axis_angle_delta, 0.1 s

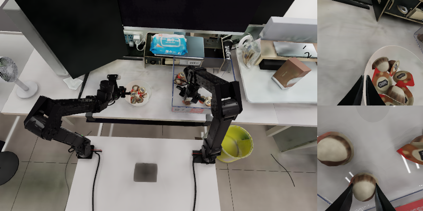R 305 -219 23, -2 0 -100, -52 -86 1, 32. L 346 148 57, 73 -35 -59, -19 -93 32, 5. Camera -177 -49 890, 46 0 -89, 4 -100 2

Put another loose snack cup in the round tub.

right position: -0.1 0.1 5.3; rotation: 0.20 -0.71 0.67 3.3; gripper: 1.2
left position: 0.0 0.0 0.0; gripper: 0.0
